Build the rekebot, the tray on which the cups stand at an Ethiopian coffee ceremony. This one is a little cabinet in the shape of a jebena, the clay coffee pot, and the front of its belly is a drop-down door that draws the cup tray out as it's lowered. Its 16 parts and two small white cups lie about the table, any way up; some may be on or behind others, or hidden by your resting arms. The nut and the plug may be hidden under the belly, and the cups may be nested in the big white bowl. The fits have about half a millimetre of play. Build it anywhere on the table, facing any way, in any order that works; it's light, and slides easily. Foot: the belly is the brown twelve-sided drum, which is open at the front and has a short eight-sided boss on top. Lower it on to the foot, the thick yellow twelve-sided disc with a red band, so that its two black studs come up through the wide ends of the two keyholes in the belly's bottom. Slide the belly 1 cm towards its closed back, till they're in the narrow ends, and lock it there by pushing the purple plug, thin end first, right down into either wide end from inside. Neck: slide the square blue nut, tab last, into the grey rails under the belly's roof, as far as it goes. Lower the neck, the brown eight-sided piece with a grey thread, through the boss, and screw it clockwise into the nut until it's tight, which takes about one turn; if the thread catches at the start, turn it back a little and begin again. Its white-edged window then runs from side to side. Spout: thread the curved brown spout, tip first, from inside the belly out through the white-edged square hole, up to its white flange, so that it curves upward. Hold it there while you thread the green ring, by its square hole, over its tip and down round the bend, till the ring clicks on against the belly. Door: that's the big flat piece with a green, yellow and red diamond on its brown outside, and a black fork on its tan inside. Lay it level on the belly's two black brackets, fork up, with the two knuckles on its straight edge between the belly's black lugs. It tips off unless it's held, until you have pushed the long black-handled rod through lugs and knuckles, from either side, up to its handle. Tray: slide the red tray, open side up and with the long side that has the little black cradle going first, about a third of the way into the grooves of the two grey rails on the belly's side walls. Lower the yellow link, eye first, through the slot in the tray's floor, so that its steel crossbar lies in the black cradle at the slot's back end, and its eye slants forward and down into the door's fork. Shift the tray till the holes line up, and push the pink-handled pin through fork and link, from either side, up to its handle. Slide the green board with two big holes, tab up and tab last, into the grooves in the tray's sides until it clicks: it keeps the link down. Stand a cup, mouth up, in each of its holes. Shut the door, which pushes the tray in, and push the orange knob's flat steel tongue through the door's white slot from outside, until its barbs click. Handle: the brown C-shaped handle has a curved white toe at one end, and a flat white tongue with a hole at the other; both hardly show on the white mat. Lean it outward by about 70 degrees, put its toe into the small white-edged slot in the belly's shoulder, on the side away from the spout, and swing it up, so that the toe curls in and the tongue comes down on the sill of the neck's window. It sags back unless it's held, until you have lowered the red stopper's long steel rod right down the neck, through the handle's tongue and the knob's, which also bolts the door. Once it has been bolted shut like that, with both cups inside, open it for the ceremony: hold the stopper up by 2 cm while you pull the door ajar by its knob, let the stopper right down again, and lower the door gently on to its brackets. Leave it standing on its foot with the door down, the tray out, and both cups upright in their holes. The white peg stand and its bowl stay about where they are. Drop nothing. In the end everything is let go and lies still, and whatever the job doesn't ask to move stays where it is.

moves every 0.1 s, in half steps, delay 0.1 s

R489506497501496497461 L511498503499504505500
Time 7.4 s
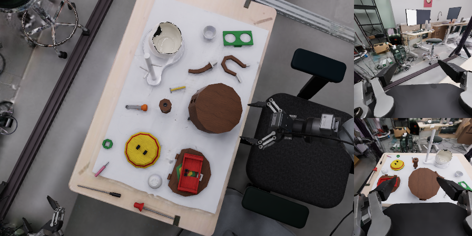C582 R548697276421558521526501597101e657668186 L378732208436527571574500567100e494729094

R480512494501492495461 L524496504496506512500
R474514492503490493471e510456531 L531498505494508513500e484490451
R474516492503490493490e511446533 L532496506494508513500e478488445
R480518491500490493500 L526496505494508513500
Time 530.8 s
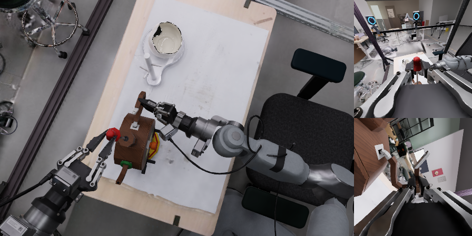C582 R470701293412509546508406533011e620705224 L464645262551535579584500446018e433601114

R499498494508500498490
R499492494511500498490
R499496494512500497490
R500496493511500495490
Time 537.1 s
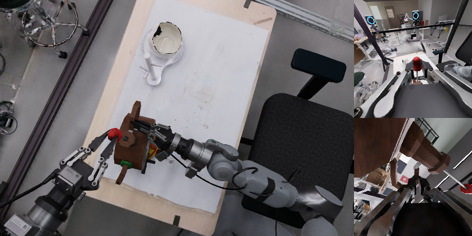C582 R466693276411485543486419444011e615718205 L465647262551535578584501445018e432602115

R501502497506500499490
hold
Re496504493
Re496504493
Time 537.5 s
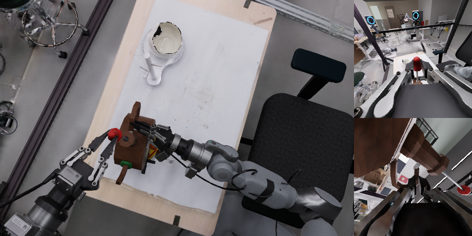C582 R466692275411484543486421441011e614718204 L465647262551535578584501445018e432602115

hold
hold
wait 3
L500510500
L500520500
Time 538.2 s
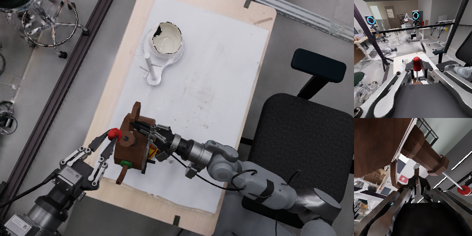C582 R466693275411484543486421441011e614719203 L465648262551535578584501445018e432602115

L502528499
L502528499
L500528500
L500528500
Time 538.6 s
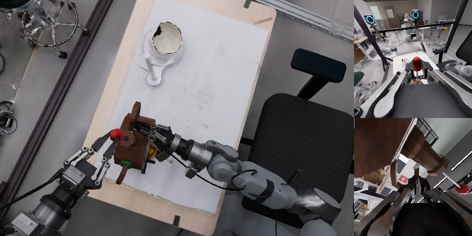C582 R466693275411484543486421441011e614719203 L465652262551535578583501445018e432604115

L499524498
L499520498
L500512500
L500512500
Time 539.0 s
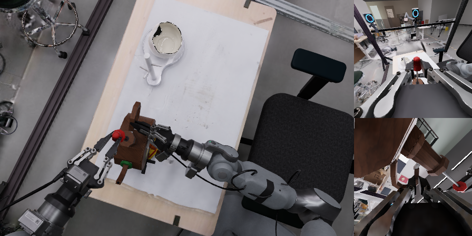C582 R466693275411484543486421441011e614719203 L465656262551535578583501445018e431605116

L500514500
L500514500
L500514500
L500514500
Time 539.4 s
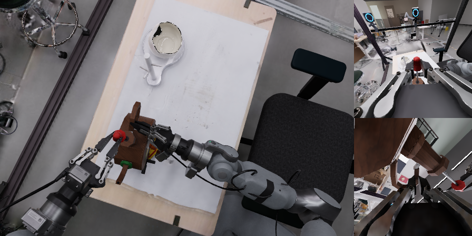C582 R466693275411484543486421441011e614719203 L465658262551535578584501445018e431606116

L500512500
L500506500e495512499
Le495510496
hold
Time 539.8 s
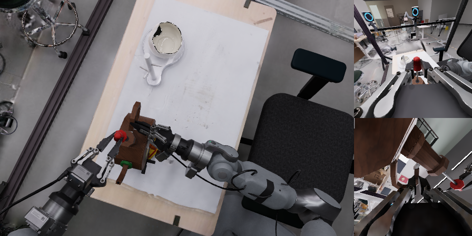C582 R466693275411484543486421441011e614719203 L465660262551535578583501445018e430607117

hold
hold
L499516498
L500536500
L500548500
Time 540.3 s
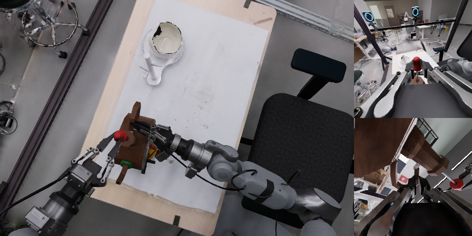C582 R466693275411484543486421441011e614719203 L465662262551535578583501445018e429609117

L499552498
L499550498
L500550500
L500532500
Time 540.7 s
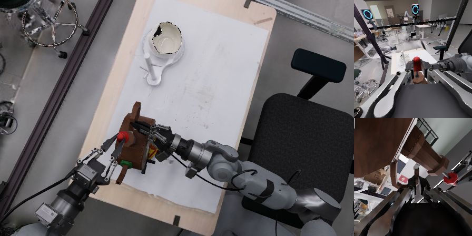C582 R466693275411484543486421441011e614719203 L465671262551534579584501445018e428613118

L500528500e492522502
L500528500e492524502
L500530500
L500522500
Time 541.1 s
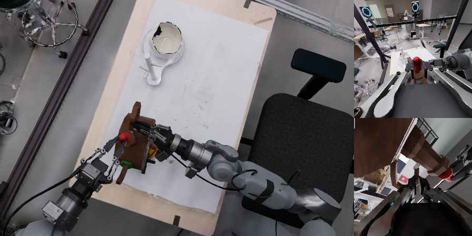C582 R466693275411484543486421441011e614719203 L465677262551535578584501445018e427616119

L500516500
L500512500
L500512500
L500514500
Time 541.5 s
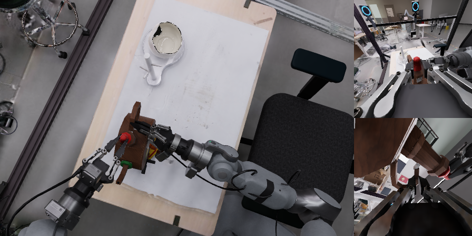C582 R466693275411484543486421441011e614719203 L465679262551535578584501445018e426618120

L500514500
L500514500
L500516500
L500512500
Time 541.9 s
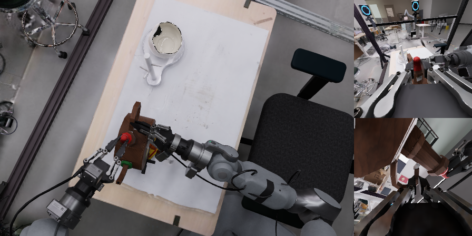C582 R466693275411484543486421441011e614719203 L465682262551535578584501445018e426619120

L500506500
hold
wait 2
R500500500500500500516 L500502500500500500514
R500500500500500500516 L500502500500500500509
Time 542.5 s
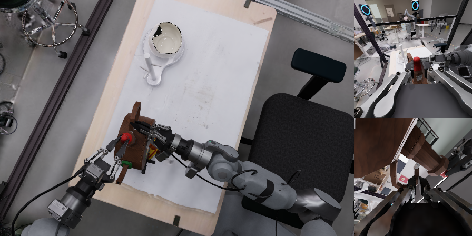C582 R466693275411484543486421441011e614719203 L465682262551535578584501445018e426619120

R500500500500500500513 L500502500500500500507
hold
hold
hold
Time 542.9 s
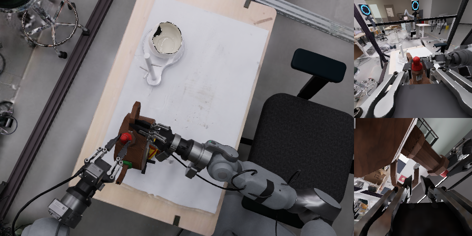C582 R466693275411484543486421441025e614718203 L465683262551535578583501445026e426620121

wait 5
R510502494
R520502490
R524502490
R521500492
R519502493e512498477
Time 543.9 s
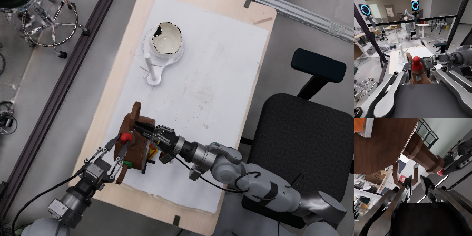C582 R469694273411485543486420441025e617717200 L465683262551535578584501445026e426620121

R519500493e509498476
R517502494
R515500493
R513500494
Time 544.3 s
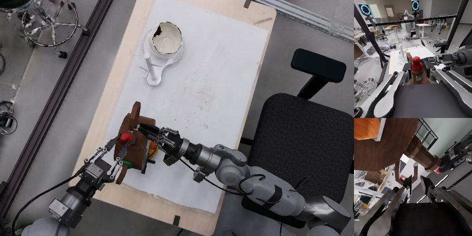C582 R472694272411485543486420441025e620717197 L465683262551535578584501445026e426620121

R511500495
R510500497
R510498497500502500514
R511498498500502500514
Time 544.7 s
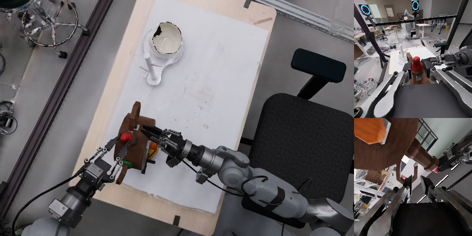C582 R474695270411485543485420441027e622715195 L465683262551535578584501445026e426620121

R511500498501500502510
R511500498
R511502498
R511500498
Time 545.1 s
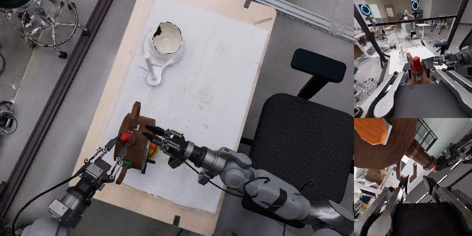C582 R476695270411484542486421441039e623715194 L465683262551535578584501445026e426620121

R510498497
R508500498
R511500498
R511498498
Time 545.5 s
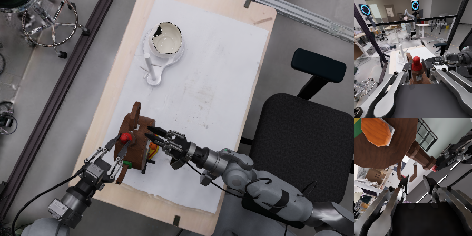C582 R477695269411484542486421441039e625714193 L465683262551535578584501445026e426620121

R508498498
R504498500
hold
hold
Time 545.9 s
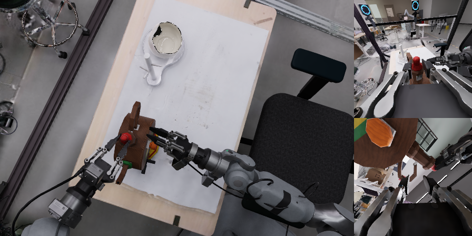C582 R479695268411484543486421441039e626713192 L465683262551535578584501445026e426620121

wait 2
Re500500500
R504496502498500501500e503498501
R505494504495500503500e505496504
R508492505491500505500e508494505
R509492506490500506500e511490507
R511492507487500506500e512488509
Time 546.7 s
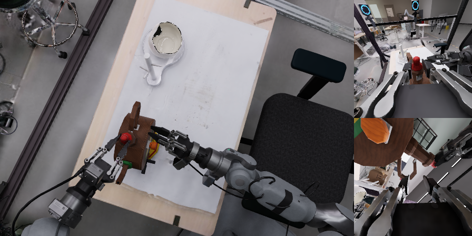C582 R480694269412483544489417445039e627712192 L465683262551535578584501445026e426620121

R513490511484500508500e515486510
R516486511483500510500e516486511
R517488513481500511500e517484513
R517488513478500511500e518482515
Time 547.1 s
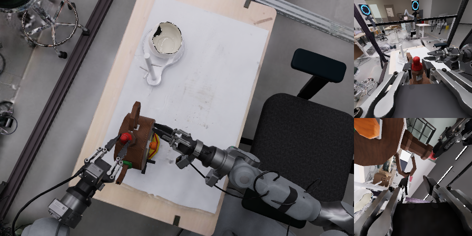C582 R483692272413483546495410457039e630709194 L465683262551535578584501445026e426620121

R517488516477500512500e519480516
R518488517475500513500e520478518
R519490516472500512500e520476518
R519490516471500513500e521474520
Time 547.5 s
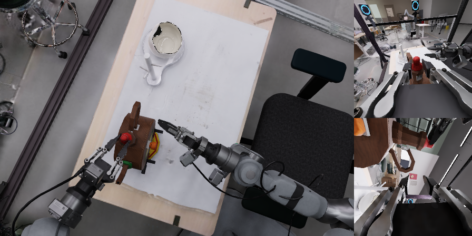C582 R487690276415484550504403475039e634705198 L465683262551535578584501445026e426620121

R518494517470500512500e521472520
R518496517470500512500e520472521
R517498516467500511500e520470521
R514502515465500512500e519470524
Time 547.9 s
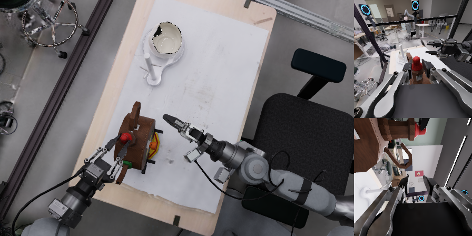C582 R491689280416488553514401499039e638700201 L465683262551535578584501445026e426620121

R512504512464500510500e517470525
R510508508462500511500e517468525
R506510506461500510500e516468526
R505516504462500507500e516468526
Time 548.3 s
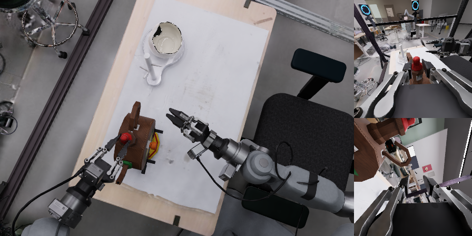C582 R494691282417497556523407528039e641694206 L465683262551535578584501445026e426620121

R503516498462498507500e513466525
R501520495460498508500e513466525
R499524491461498505500e510468524
R498526485461498505500e508468525
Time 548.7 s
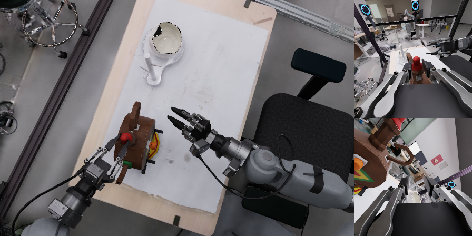C582 R494696282417509555528421555039e644687211 L465683262551535578584501445026e426620121

R496526479462498502500e508468525
R494526475462498502500e506468525
R491524470462498502500e504470526
R493526469463498501500e503470524
